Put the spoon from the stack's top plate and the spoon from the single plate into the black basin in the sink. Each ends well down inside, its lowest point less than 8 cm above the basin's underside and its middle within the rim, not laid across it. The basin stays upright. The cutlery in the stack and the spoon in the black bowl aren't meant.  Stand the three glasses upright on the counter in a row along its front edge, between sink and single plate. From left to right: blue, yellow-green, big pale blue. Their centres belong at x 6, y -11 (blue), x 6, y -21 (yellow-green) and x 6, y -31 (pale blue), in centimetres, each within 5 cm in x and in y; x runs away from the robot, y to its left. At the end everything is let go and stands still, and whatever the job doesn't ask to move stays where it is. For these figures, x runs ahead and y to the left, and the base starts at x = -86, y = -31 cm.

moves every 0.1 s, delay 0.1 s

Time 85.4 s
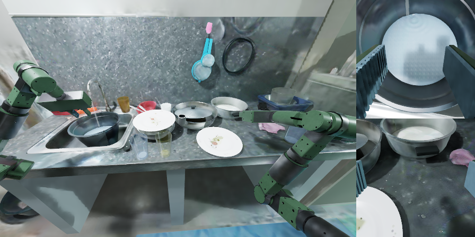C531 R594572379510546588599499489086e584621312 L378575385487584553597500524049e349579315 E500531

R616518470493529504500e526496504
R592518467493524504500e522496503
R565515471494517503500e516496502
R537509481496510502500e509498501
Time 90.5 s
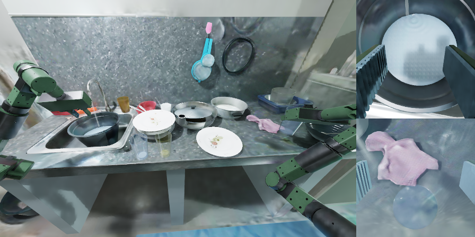C531 R637576377521558579597500474077e595613319 L378575385487584553597500524048e349579315 E500531

hold
hold
hold
hold
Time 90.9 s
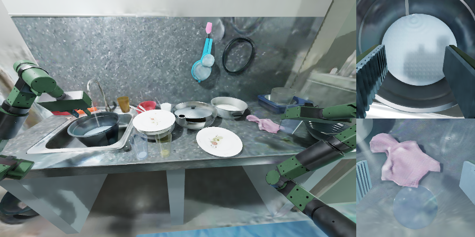C531 R636575377520558579597500475077e596611320 L378575385487584553597500524048e349579315 E500531

R495497502501499500490e499501499
R480490508503497499490e497501499
R459482514506494498490e495502499
R437476517507490497490e493502499
R417475517508486497490e491502499
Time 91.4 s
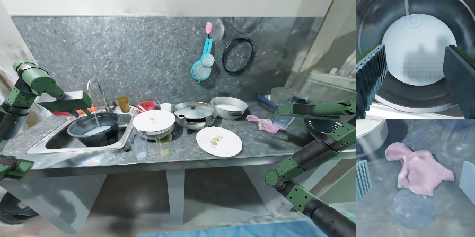C531 R625570381516553583598500481077e594612320 L378575385487584553597500524048e349579315 E500531

R400479513508483497490e491503499
R386487505506481498490e490503499
R378498494503479498490e490502499
R375510483501477498490e491503499
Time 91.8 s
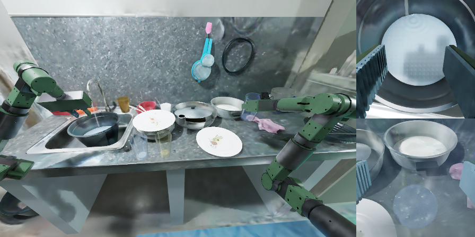C531 R581563385496544590600499506077e591613319 L378575385487584553597500524048e349579315 E500531

R380522472498478499490e492503498
R391533462495479499490e492503498
R406540457493481498490e494503498
R423542456492484497490e495502499
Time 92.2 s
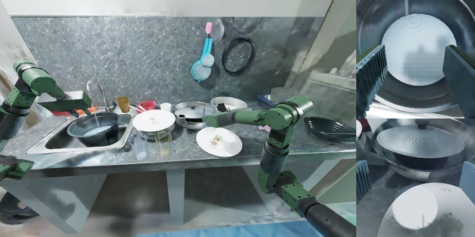C531 R533573372469548582593499536077e587614319 L378575385487584553597500524048e349579315 E500531

R441539459493487497490e496501499
R460531468494491498490e497501499
R478519481496495498490e498500500
R492507493e499499500
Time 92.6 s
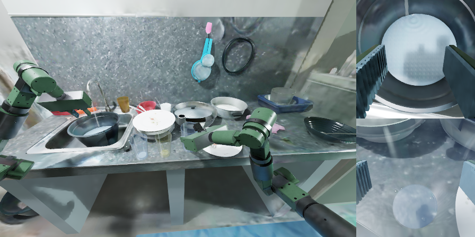C531 R510588357458557571586500551077e586615318 L378575385487584553597500524048e349579315 E500531

R499500499
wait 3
R500502500
R500504499
R500504500e492512490
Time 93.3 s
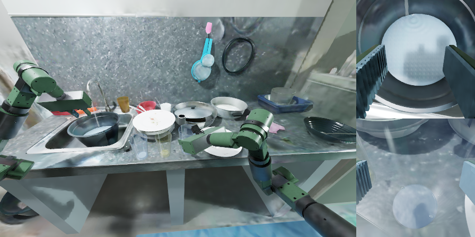C531 R509589356457557570585500553077e585616318 L378575385487584553597500524048e349579315 E500531

R500503500e488513489
R499504499
R500504500
R500504500
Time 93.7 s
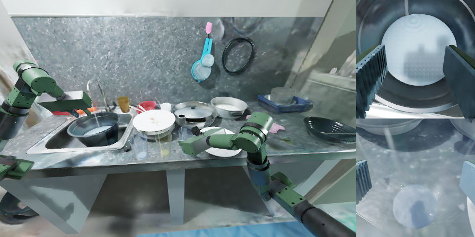C531 R509591356457557570585500552077e583619315 L378575385487584553597500524048e349579315 E500531

R500503500e492510491
R500504500e490511489
R499505499
R500504500
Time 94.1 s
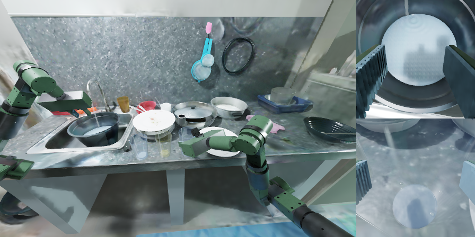C531 R509592356457557570585500552077e581622312 L378575385487584553597500524048e349579315 E500531

R500500500
R500500500
hold
hold
R500500500500500500514
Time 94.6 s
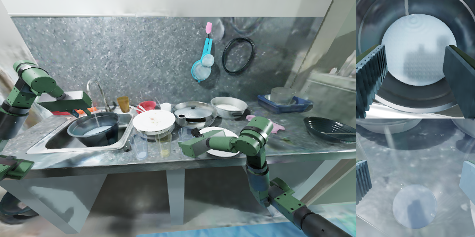C531 R509592356457557570585500552077e581623312 L378575385487584553597500524048e349579315 E500531

R500500500500500500510
R500500500500500500507
hold
hold
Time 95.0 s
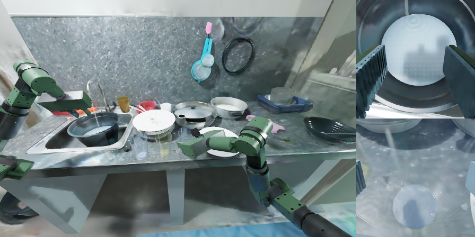C531 R509592356457557570585500552087e581623312 L378575385487584553597500524048e349579315 E500531

hold
R505490491501500501500
R511480482503500502500
R513476480504500502500
R513476479504500502500
R513475479504500502500e485490504
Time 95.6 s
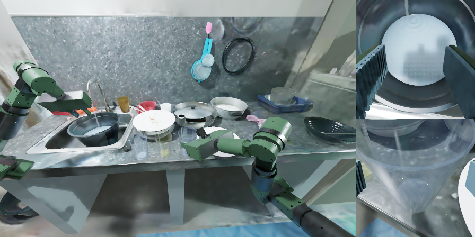C531 R513586349456553572585500552087e580620314 L378575385487584553597500524048e349579315 E500531

R513475479504500502500e482489504
R512476479503500503500
R512475480503500503500
R507485488
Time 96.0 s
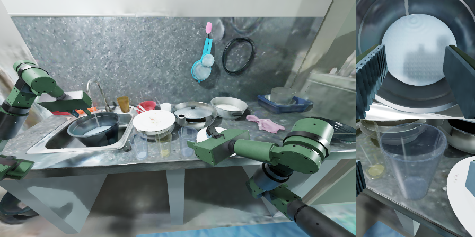C531 R519576341455548575586500552087e574615316 L378575385487584553597500524048e349579315 E500531

R501495497
hold
hold
hold
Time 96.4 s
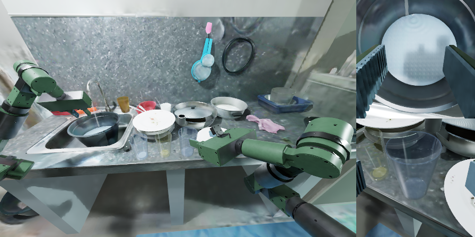C531 R520573339454547576586501552087e572612318 L378575385487584553597500524048e349579315 E500531

hold
hold
hold
hold
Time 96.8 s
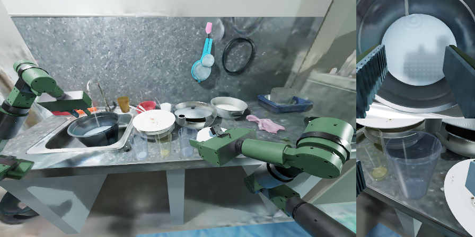C531 R520573339454547576586501552087e572612318 L378575385487584553597500524048e349579315 E500531

hold
hold
hold
hold
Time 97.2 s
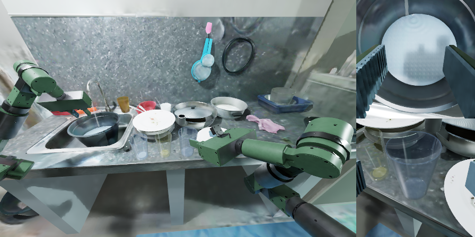C531 R520573339454547576586501552087e572612318 L378575385487584553597500524048e349579315 E500531

hold
hold
hold
hold
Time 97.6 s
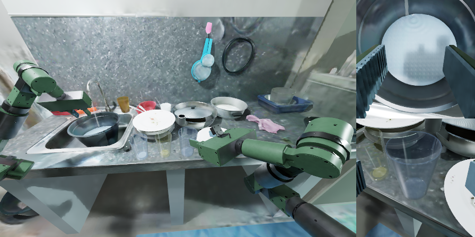C531 R520573339454547576586501552087e572612318 L378575385487584553597500524048e349579315 E500531

done
